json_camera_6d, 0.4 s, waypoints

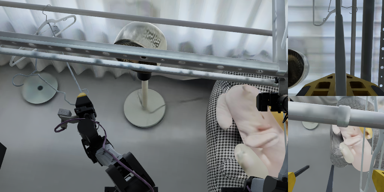R 458 19 1240, 1 -5 100, 100 -1 -1, 94. L -232 1 1352, -24 -87 44, -3 -44 -90, 6. Camera 1445, 0 -43 -90
{"right": {"position": [0.458, 0.019, 1.240], "rotation": [-0.007, -0.999, -0.051, 1.000, -0.007, -0.008], "gripper": 0.094}, "left": {"position": [-0.232, 0.001, 1.352], "rotation": [-0.970, 0.230, -0.077, -0.033, -0.441, -0.897], "gripper": 0.006}}

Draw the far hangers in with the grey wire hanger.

{"right": {"position": [0.458, 0.019, 1.240], "rotation": [-0.007, -0.999, -0.052, 1.000, -0.007, -0.007], "gripper": 0.094}, "left": {"position": [-0.282, 0.032, 1.332], "rotation": [-0.868, 0.455, -0.199, -0.021, -0.434, -0.900], "gripper": 0.000}}
